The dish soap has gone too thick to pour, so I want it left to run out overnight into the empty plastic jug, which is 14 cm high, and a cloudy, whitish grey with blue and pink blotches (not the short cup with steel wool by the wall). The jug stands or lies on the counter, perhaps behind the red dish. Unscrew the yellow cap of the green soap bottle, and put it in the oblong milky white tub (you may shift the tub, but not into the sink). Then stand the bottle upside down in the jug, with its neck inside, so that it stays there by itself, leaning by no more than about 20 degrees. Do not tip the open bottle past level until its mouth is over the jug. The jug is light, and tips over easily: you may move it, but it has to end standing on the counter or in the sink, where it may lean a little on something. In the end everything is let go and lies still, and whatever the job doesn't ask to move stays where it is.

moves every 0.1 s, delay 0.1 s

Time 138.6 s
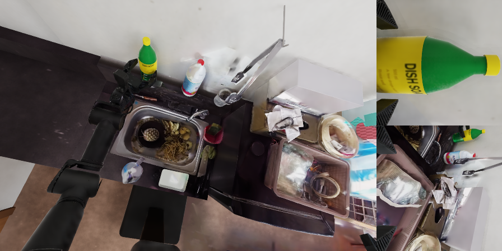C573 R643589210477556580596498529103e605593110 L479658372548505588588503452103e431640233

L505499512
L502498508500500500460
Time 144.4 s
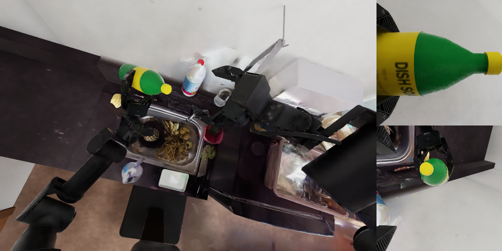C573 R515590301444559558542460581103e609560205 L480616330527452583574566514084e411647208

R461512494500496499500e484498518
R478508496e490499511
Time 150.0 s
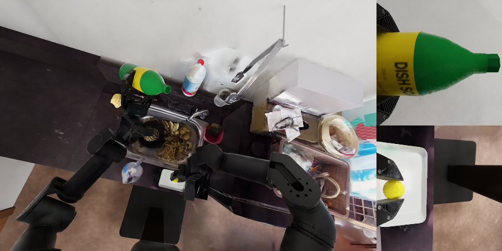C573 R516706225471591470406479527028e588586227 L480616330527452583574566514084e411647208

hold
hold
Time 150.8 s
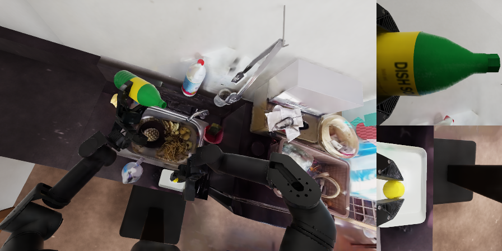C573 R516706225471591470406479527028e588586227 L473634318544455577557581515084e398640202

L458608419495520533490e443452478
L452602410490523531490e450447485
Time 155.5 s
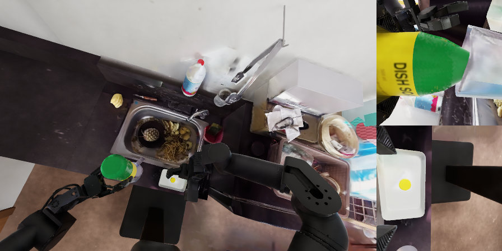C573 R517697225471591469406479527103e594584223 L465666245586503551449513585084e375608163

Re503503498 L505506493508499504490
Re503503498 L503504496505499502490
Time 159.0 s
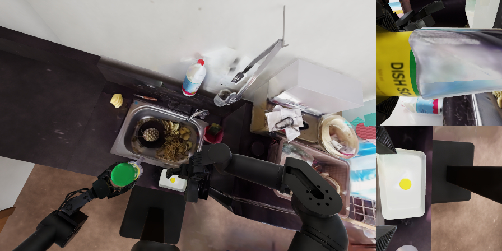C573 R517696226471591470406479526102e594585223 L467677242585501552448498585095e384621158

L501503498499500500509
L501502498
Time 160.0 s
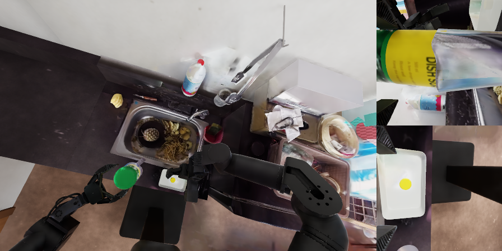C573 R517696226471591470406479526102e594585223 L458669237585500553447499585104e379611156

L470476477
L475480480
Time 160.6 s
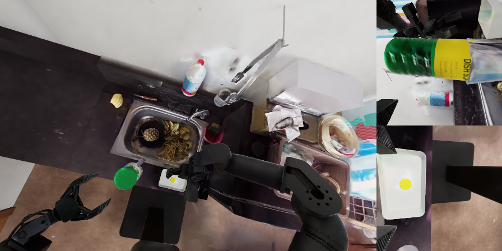C573 R517696226471591470406479526102e594585223 L447659229585502553447499585104e374596155

hold
hold
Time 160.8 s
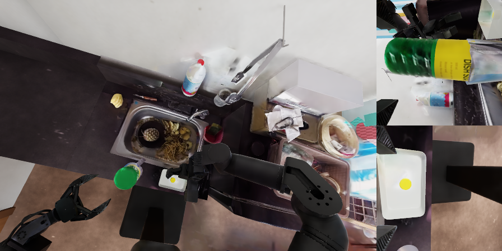C573 R517696226471591470406479526102e594585223 L447659229585502553447499585104e374596155

hold
hold
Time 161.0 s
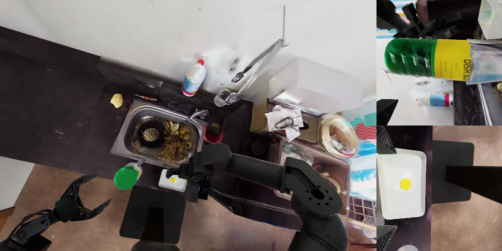C573 R517696226471591470406479526102e594585223 L447659229585502553447499585104e374596155

hold
hold
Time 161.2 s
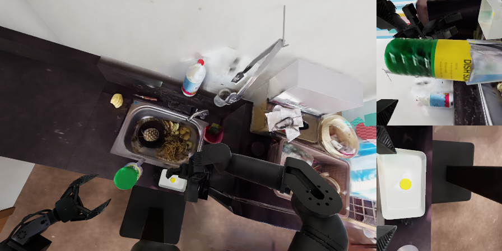C573 R517696226471591470406479526102e594585223 L447659229585501552448499585104e374596155

hold
hold
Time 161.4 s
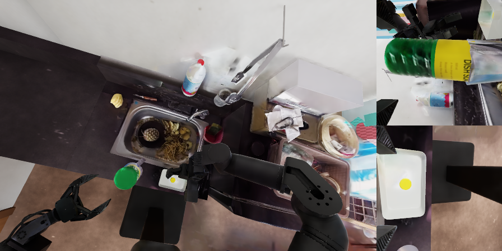C573 R517696226471591470406479526102e594585223 L447659229585501552448499585104e374596155

hold
hold
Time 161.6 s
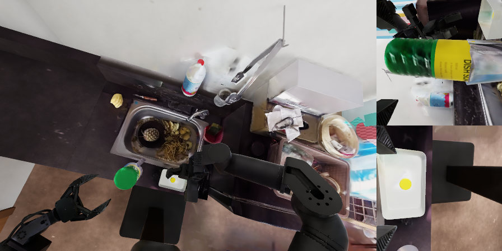C573 R517696226471591470406479526102e594585223 L447659229585502552448499585104e374596155

hold
hold
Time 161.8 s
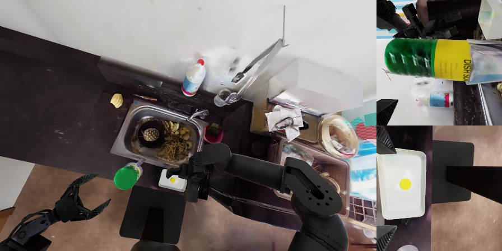C573 R517696226471591470406479526102e594585223 L447659229585502552448499585104e374596155

done
